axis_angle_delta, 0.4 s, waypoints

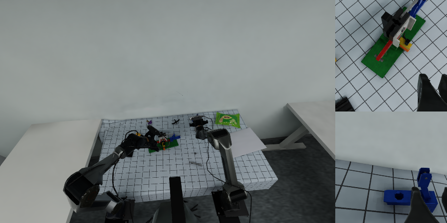R 572 -252 93, 92 -13 -36, -4 -96 27, 28. L 292 89 234, 37 -33 -87, -68 -73 -1, 17. Camera -113 7 984, 66 -1 -75, -5 -100 -3

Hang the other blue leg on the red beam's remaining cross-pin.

right position: 0.4 -0.1 0.6; rotation: -0.30 -0.91 -0.29 1.6; gripper: 2.9
left position: 0.7 3.7 2.2; rotation: -0.15 -0.10 0.98 9.6; gripper: 1.7
